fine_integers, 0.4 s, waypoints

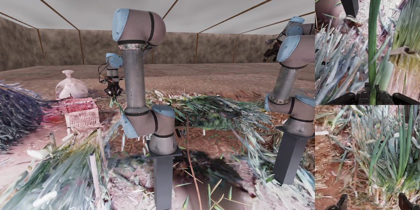R 375 -501 563, 49 0 -87, -4 100 -2, 88. L 415 717 302, -7 2 -100, -32 95 5, 11. Camera -711 627 628, 93 -19 -32, -20 -98 0
37473,-50096,56328,-557,26294,-145,8759,41471,71657,30189,5015,-30310,-545,1067

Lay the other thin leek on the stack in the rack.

37473,-50096,56329,-557,26294,-145,8760,25083,85628,29629,3115,-30059,-675,0
